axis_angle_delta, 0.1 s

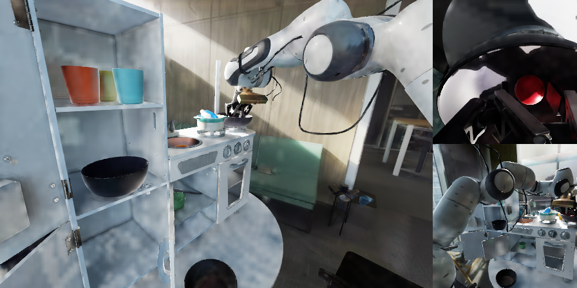R 785 -306 503, 37 -15 -92, 37 93 0, 48. Camera 131 413 643, 71 -65 -27, -67 -75 4

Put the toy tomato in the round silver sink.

position: 0.6 0.0 -0.6; rotation: 0.15 -0.21 0.96 1.1; gripper: 4.8
